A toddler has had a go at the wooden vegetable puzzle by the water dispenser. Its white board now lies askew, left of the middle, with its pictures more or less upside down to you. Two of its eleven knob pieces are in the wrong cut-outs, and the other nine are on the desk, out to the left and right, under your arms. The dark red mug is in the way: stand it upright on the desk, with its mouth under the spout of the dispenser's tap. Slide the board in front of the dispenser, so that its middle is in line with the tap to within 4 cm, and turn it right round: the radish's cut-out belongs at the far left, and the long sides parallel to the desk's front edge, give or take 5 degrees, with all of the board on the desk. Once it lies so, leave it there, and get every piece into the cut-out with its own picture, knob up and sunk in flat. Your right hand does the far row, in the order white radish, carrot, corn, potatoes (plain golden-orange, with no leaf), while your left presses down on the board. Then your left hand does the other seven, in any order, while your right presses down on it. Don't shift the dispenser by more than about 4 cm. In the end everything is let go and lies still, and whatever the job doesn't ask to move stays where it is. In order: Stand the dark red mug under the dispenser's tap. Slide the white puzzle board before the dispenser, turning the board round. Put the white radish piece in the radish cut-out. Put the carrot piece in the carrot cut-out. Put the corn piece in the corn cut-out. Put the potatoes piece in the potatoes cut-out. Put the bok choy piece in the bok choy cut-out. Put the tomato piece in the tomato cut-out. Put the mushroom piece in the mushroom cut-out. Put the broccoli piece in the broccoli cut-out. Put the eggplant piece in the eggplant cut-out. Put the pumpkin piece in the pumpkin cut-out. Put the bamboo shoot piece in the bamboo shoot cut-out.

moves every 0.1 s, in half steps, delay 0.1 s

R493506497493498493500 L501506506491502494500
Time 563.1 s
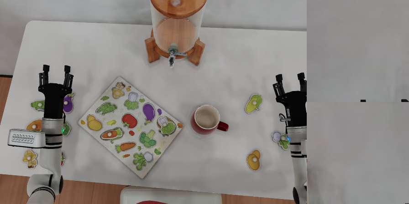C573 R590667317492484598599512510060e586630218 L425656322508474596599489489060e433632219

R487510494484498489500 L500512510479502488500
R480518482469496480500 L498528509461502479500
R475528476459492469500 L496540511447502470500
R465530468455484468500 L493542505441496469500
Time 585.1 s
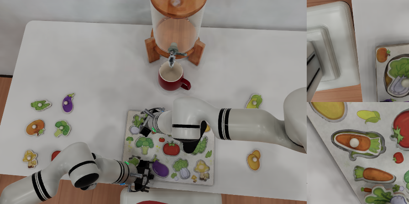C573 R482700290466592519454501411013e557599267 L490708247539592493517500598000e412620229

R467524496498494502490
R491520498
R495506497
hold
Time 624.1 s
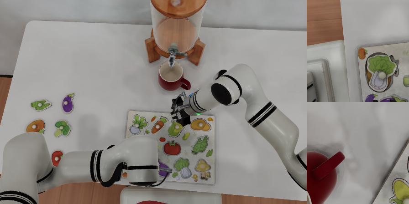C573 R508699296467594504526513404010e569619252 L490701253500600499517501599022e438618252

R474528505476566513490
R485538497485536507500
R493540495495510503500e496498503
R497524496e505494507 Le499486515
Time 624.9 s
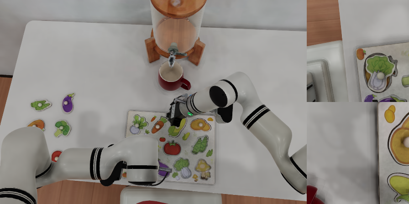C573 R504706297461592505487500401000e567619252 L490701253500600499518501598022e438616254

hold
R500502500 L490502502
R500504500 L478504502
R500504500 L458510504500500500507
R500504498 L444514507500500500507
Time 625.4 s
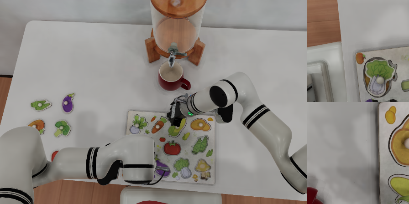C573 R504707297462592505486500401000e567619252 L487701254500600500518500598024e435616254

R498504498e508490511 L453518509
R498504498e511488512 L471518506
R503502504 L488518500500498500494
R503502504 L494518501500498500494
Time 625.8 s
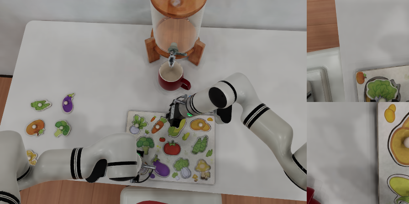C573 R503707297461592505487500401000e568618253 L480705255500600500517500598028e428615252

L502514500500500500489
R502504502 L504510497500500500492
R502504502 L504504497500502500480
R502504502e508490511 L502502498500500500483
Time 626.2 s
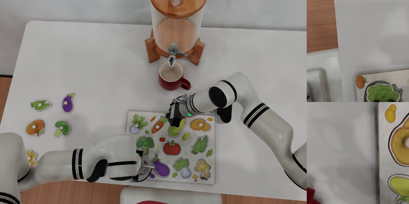C573 R503707297461592505487500401000e568618254 L479707255500600500517500599015e428616251

R504504499e508490511 L502502498500500500489
R504502501 L502500498500500498489
R504504499 L502500498500500498489
R504504499
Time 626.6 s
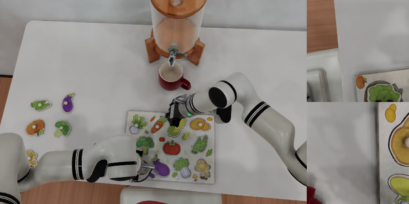C573 R503707297461592505487500401000e569616255 L479707255500600500517500599013e428616251

R504504499 L502488498
R504504499 L502474498
R506504499 L518462498500512500490
R506504499 L533454502500522502490
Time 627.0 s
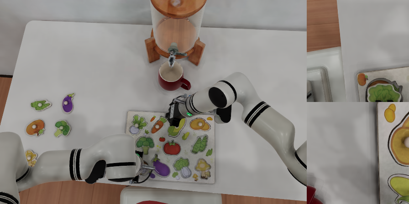C573 R503707297461592505487500401000e569616255 L480704254500600500518500598013e430615252

R504502499 L575470499500544500490
R504502499e506490509 L607490495500562500490
R504504499e508490511 L625496492500568498490
R504502501 L626498489500568498490
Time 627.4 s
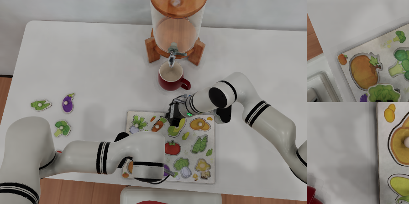C573 R503707297461592505487500401000e569615256 L495700255499600500551501586013e444612258

R504502499 L606508491500556498490
R504504499 L586518489500544498490
R504504499 L546524493500524500490e555480501
R504502499 L519526494500508500490e529482504
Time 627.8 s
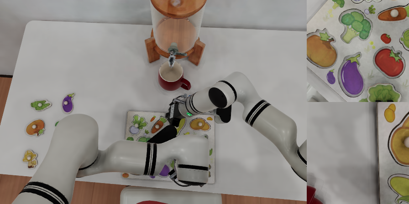C573 R503707297461592505487500401000e570615256 L515702253500600500579500561013e463609259

R504502499 L502516502
R504504499 L502504502
R504504499
R504502499e505494505
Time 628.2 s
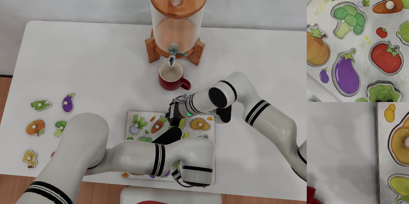C573 R503707297461592505487500401000e570615256 L516705253500600500580500560013e467607259

R504502499e505494505
R504502499
R504502499
R504502499
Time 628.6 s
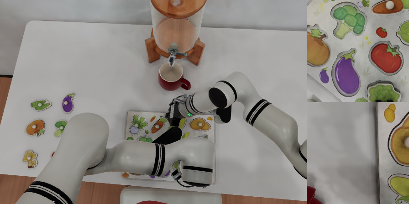C573 R503707297461592505487500401000e570614257 L516705253500600500580500559013e467607259

R504504499
R504504499
R504502499
R504502499
R504504499
R504504499 L500502502
R504504499 L499504504500498500490
R506504499 L500506502
R506504499 L500508500e506486509
R504504499 L500508500500500500514e508482511
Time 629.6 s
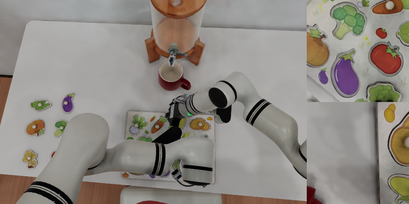C573 R503707297461592505487500401000e570614257 L516706253500600500580501560013e467607259

R504504499 L501504506502500500506
R504504499 L499502506
R506506499e504492507 L499500504
R506506499e504490509 L493500504
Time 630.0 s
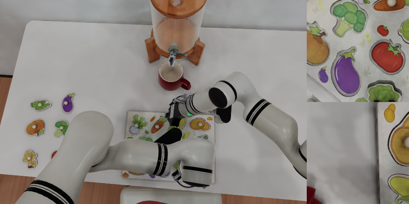C573 R503707297461592505487500401000e570614257 L516707253500600500580500560018e468605260

R506504501 L487500505e492484512
R506504499 L496500511e504482509
R506506499 L507500517
R504506499 L507500503
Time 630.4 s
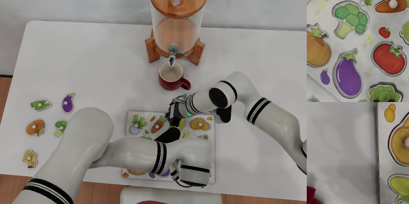C573 R503707297460592505487500401000e571613258 L516707254500600500580500560018e468603261

R506504499 L498500480
R506504499 L504500487
R506506499 L514502507
R506506499 L506500509
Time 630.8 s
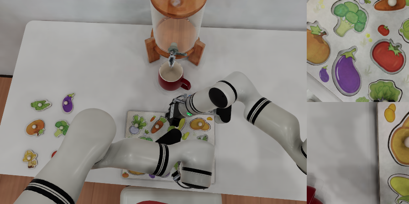C573 R503707297460592505487500401000e571612258 L517707253500600500580500560018e469603261

R506504499 L492500502
R506504499e503492505 L492500502e494490509
R506506499e503492505 L495500505e499490506
R506504499
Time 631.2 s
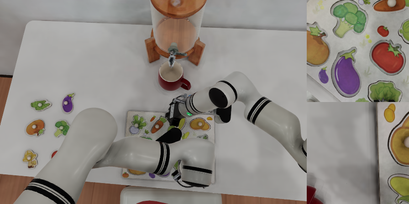C573 R503707297460592505487500401000e571612259 L516707253500600500580500560018e469603261

R506504499
R506506499
R505506497
R506504499
R506504499
R506506499
R506506499
R506504499
R506504499
R506506499
R504504499 L498486500
R504504499 L498470500
R502504500 L465464501500506500505
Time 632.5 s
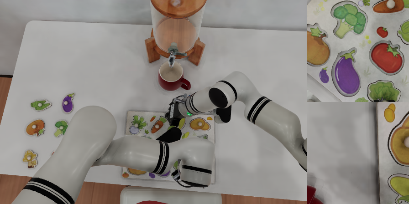C573 R503707297460592505487500401000e571611259 L516705253500600500580500560018e468601263

R502502500 L433466501500512500505
L391484505500518502500
L373498505500522500500
L362502501500522500500
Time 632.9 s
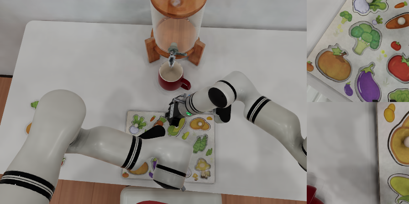C573 R503707298461592505487500401000e570611259 L501700252500600500587500550022e454597267

L364500502502520500500e356504484
L364502502502520500500e350506462
L359506497500520500500
L357504498500520502500
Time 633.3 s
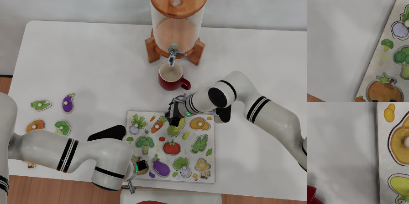C573 R503707298461592505487500401000e570611259 L473700252501600500594499533022e427595264

Re502490508 L360502501500520502500e372462429
Re502490508 L362502501500520500500e379460414
L356504494500516500500
L354502494500518502500
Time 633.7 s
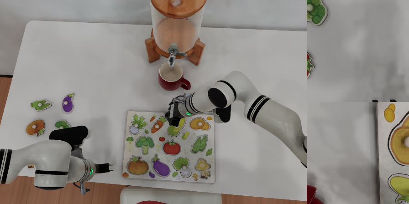C573 R503707298461592505487500401000e571610260 L445701251501600499599499514022e403586252

L355502500502518502500
L372500501502514502500e454452432
L385500494500510502500
L422502497500508502500
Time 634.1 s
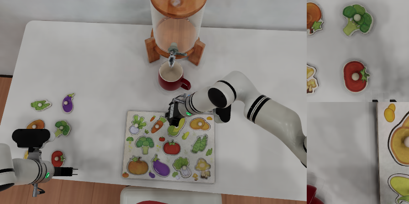C573 R503707298461592505487500401000e571610260 L419701250501600500600499498022e392575239

L445502499500502502500
L477500498
L490500500
hold
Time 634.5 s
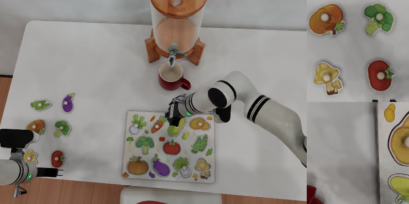C573 R503707298461592505487500401000e571610260 L409701250500600500600500495022e390571235

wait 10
L500502510
L500506522
L502510542500500500507
L505514556500500500507e507530513
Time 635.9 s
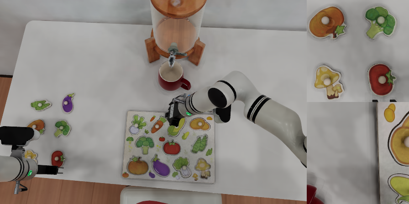C573 R503707298461592505487500401000e571610260 L409703253500600500600500495023e390573236

L505516546e502536500
L503520518
L500520498496498501494
L502518502500500500494
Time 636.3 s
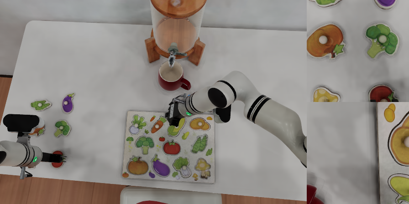C573 R503707298461592505487500401000e571610260 L410706261500600500600500495028e391578238

L502514500500500500490e493530477
L500510498500500500493e492532469
L496508491498498500479
L496504493498500500482
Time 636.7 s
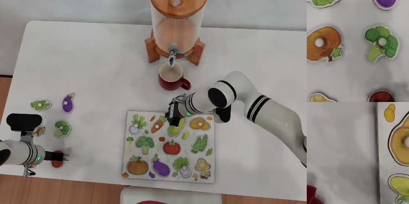C573 R503707298461592505487500401000e571610260 L410708261500600500600500495016e391583235

L500500502500500500489
L500500502500500500489
L500500502500500500489
L500484500
L500470500
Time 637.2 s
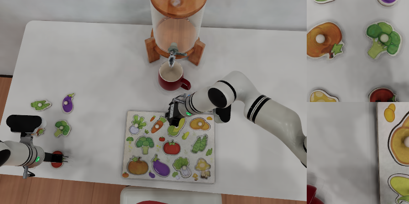C573 R503707298461592505487500401000e571610260 L410708260500600500600500495013e391583234

L513454504500494502490
L530448506500488502490e492480491
L574466512500474500490e505516507
L605490506500458500490
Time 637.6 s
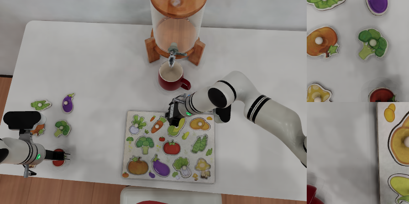C573 R503707298461592505487500401000e571610260 L416700262500600500600500505013e391580235

L633502504500458498490
L639500513502458500490
L639500513500458500490
L643500513500458498490
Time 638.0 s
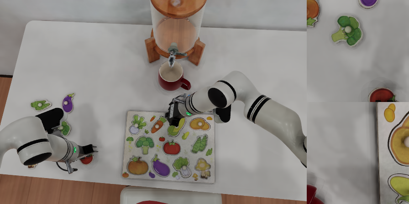C573 R503707298461592505487500401000e571610260 L440699263499600500591501542013e399592243

L641500511500456498490
L640500509500456498490
L640498509500454500490
L642498509500454500490
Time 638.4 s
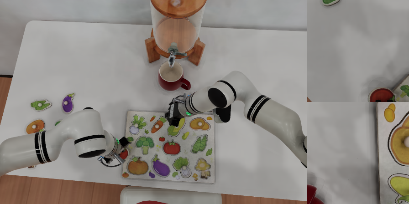C573 R503707298461592505487500401000e571610260 L468699266500600500569500572013e419606254

L642498507500456498490
L640500505500456498490
L621508505500462500490
L604516502500468500490
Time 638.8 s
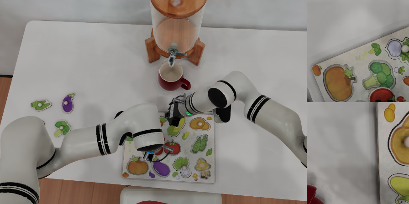C573 R503707298461592505487500401000e571610260 L495700269500600500539500592013e443612258

L559524501500482500490
L526530497
L502520502e509492506
L502506500e502488510
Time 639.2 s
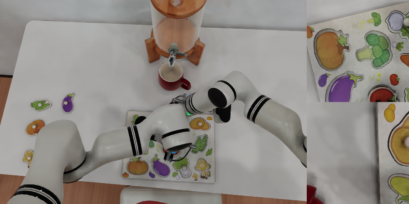C573 R503707298461592505487500401000e571610260 L506705269500600500528500596013e456614257

L501498504
L497498505
L496500503
L496500503
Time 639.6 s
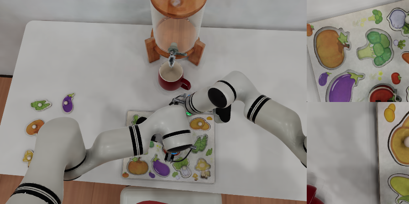C573 R503707298461592505487500401000e571610260 L506705269500600500528500596013e456613258

hold
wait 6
R502504498 L500502502500496500490
R504504497 L499504506
R504504499 L499508504
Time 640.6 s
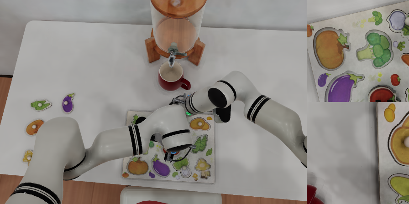C573 R503707298461592505487500401000e571610260 L506705269500600500527500596013e456612258

R505504497 L500508500e504486511
R505504497 L502506498500498500514e505482513
R505504497 L501502506500498500506
R505504497 L501502506
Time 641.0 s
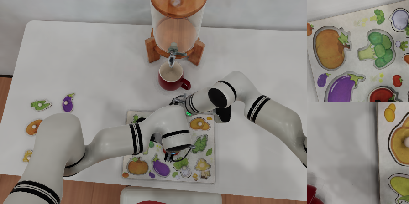C573 R503707298461592505487500401000e571610260 L506707269500600499526500597017e456611259

R505506497 L500500502
R505506497 L495500497
R505504497 L491500494e493484514
R505504497 L493500505e499478516
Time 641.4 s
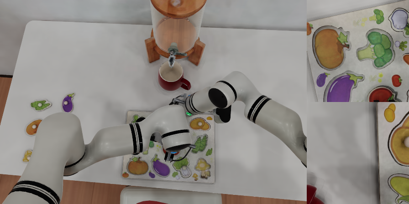C573 R503707298461592505487500401000e571610260 L506707269501600500526500597018e456610260

R505504497 L500498520
R505504497 L505500507
R505506497 L511500484
R505506497e501492506 L513500491
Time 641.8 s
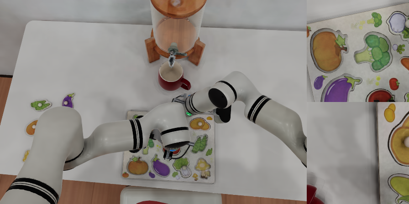C573 R503707298461592505487500401000e571610260 L506707270500600500525500597018e457607262

R505504497e501492506 L508500511e516484509
R506504499 L500500508e506482511
R505504497 L492498500
R505504497 L491500498
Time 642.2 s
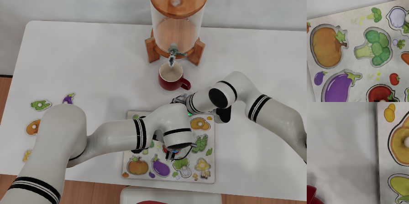C573 R503707298460592505487500401000e571609261 L507707270500600499526500597018e458606263

R505504497
R505504497
R505506497
R505506497
R505504497
R505504497
R505504497
R505504497
R505504497
R505506497
R505506497
R505504497
R506504499 L500484500
R504504499 L500468500
